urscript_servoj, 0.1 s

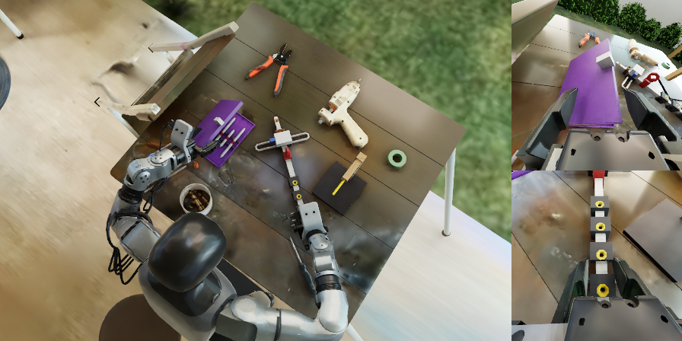R joints -68 -69 72 -6 71 20 13, 319 -100 16, 43 56 -70, 78 -62 -2, 33. L joints -12 41 31 -27 -77 60 18, 320 237 91, 90 -14 -42, -1 -96 29, 70. Camera 51 -151 1237, 23 19 -96, 61 -79 -1
servoj([-1.1814, -1.2045, 1.2532, -0.0961, 1.2322, 0.3501, 0.2304]) # right
rq_move(154) # right
servoj([-0.2168, 0.7214, 0.5435, -0.4777, -1.3382, 1.0466, 0.3166]) # left
rq_move(38) # left

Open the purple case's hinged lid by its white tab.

rq_move(157) # right
servoj([-0.1367, 0.7542, 0.5206, -0.5975, -1.2363, 1.0480, 0.3398]) # left
rq_move(75) # left
